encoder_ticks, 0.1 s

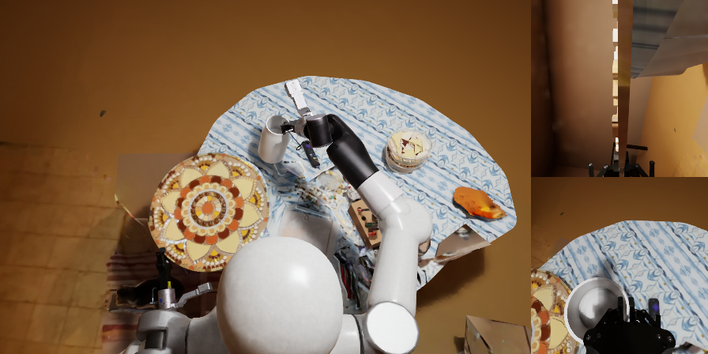R joints 78 21 -76 -57 93 49 -22, 675 -78 215, 57 26 -78, 36 -93 -5, 8. L joints 19 33 36 -63 32 8 68, 300 372 -13, 99 15 4, 6 -12 -99, 6. Camera 12 22 1320, 39 -2 -92, -3 -100 1
2933,2292,1187,1402,3110,2611,1802,8,2265,2425,2457,1334,2409,2135,2818,6

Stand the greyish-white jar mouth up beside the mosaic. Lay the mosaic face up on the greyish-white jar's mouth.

2931,2207,1169,1471,3077,2560,1778,0,2249,2387,2421,1406,2446,2051,2818,0
